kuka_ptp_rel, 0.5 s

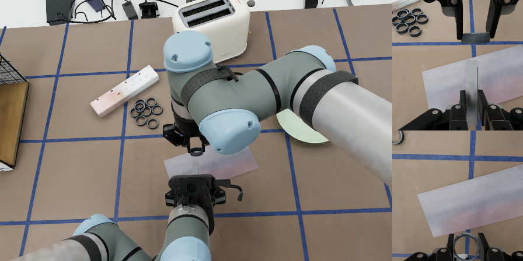R joints 116 -72 95 -109 -88 24, 451 11 146, -12 1 -99, 3 -100 -1, 31. L joints -132 -106 -136 8 117 -34, 380 15 100, 69 0 -72, 0 -100 0, 17. Camera 181 -21 813, 42 4 -90, -3 -100 -6

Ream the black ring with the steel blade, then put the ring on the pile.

R: PTP_REL {A1 -1.86, A2 3.84, A3 4.14, A4 -20.82, A5 5.94, A6 -26.66}
R: GRIP(0.5)
L: PTP_REL {A1 12.27, A2 12.13, A3 -4.13, A4 -19.64, A5 -12.26, A6 0.92}
L: GRIP(0.4)
